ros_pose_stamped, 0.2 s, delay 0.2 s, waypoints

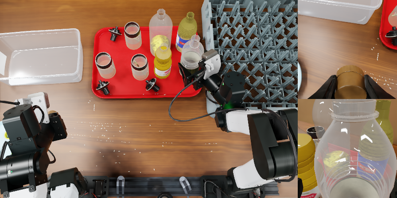R 400 -129 138, 84 51 -17, 52 -86 -1, 94. L 192 296 193, 62 15 -77, 24 -97 0, 31. Camera 18 5 889, 31 1 -95, -1 -100 -2
right_pose: {position: {x: 0.3999, y: -0.1289, z: 0.1378}, orientation: {x: -0.737, y: -0.202, z: -0.620, w: 0.177}}
right_gripper: {position: 0.0935}
left_pose: {position: {x: 0.1921, y: 0.2958, z: 0.1928}, orientation: {x: -0.933, y: -0.113, z: -0.339, w: 0.039}}
left_gripper: {position: 0.0315}

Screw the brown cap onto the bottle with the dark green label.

right_pose: {position: {x: 0.4110, y: -0.1282, z: 0.1509}, orientation: {x: -0.727, y: -0.193, z: -0.634, w: 0.178}}
right_gripper: {position: 0.0940}
left_pose: {position: {x: 0.1920, y: 0.2957, z: 0.1927}, orientation: {x: -0.934, y: -0.110, z: -0.339, w: 0.035}}
left_gripper: {position: 0.0000}
